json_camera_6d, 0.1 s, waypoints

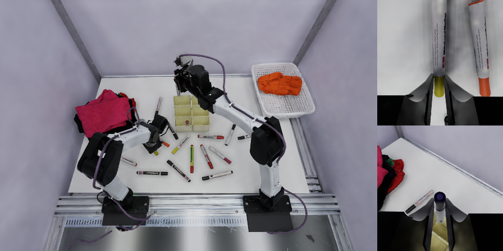R -51 -207 920, -58 -56 60, 80 -54 26, 14. L -177 117 1034, -26 22 94, 74 -58 34, 14. Camera 970, -2 -51 -86
{"right": {"position": [-0.051, -0.207, 0.920], "rotation": [-0.175, -0.627, -0.759, 0.799, -0.541, 0.263], "gripper": 0.014}, "left": {"position": [-0.177, 0.117, 1.034], "rotation": [-0.618, -0.786, 0.011, 0.741, -0.577, 0.342], "gripper": 0.014}}

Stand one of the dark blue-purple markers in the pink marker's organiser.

{"right": {"position": [-0.051, -0.203, 0.924], "rotation": [-0.182, -0.633, -0.753, 0.795, -0.546, 0.267], "gripper": 0.000}, "left": {"position": [-0.177, 0.117, 1.034], "rotation": [-0.623, -0.782, 0.009, 0.738, -0.583, 0.340], "gripper": 0.000}}
